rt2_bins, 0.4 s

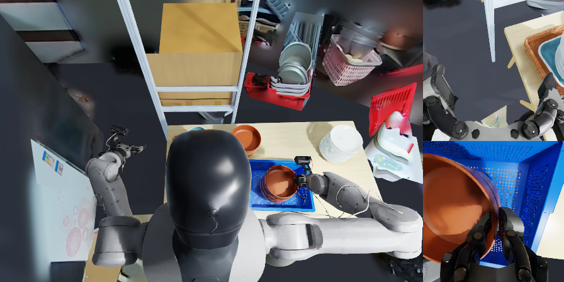R 284 -470 123, 37 11 -92, 2 -99 -11, 10. L 457 339 253, 78 -23 -58, -28 -96 -1, 121. Camera -43 -7 1246, 45 -3 -89, -3 -100 2

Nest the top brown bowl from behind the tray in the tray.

0 128 128 134 128 128 128 178 128 128 128 128 128 128 0
